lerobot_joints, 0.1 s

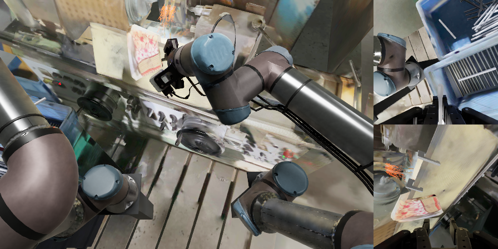R joints 128 -112 116 -136 -93 -68, 307 87 447, 56 38 -74, -76 -13 -64, 36. L joints 130 -105 95 -63 -99 84, 164 563 404, -13 -33 -94, 64 69 -33, 8. Camera -180 31 998, 46 0 -89, -2 -100 -1
{"right_j1.pos": 128.0, "right_j2.pos": -112.0, "right_j3.pos": 115.9, "right_j4.pos": -135.7, "right_j5.pos": -93.1, "right_j6.pos": -67.7, "right_grip.pos": 41, "left_j1.pos": 130.4, "left_j2.pos": -104.8, "left_j3.pos": 95.3, "left_j4.pos": -62.5, "left_j5.pos": -99.1, "left_j6.pos": 84.3, "left_grip.pos": 10}

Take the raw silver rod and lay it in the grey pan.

{"right_j1.pos": 128.7, "right_j2.pos": -111.6, "right_j3.pos": 115.7, "right_j4.pos": -135.9, "right_j5.pos": -93.6, "right_j6.pos": -67.6, "right_grip.pos": 42, "left_j1.pos": 111.5, "left_j2.pos": -102.0, "left_j3.pos": 92.5, "left_j4.pos": -57.3, "left_j5.pos": -103.1, "left_j6.pos": 78.9, "left_grip.pos": 0}
